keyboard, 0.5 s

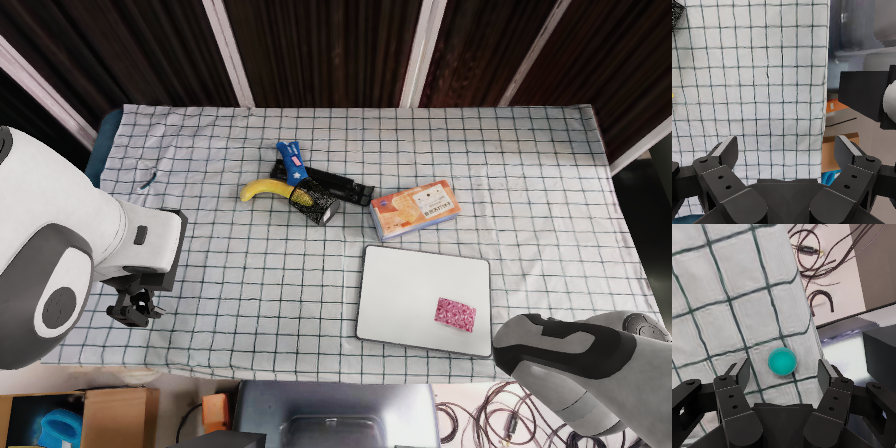R 400 833 60, 0 100 0, -32 0 -95, 62. L -262 544 147, 1 100 0, -5 0 -100, 85. Camera 857, -1 92 40, 100 1 0

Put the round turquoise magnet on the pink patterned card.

R> a1 w1
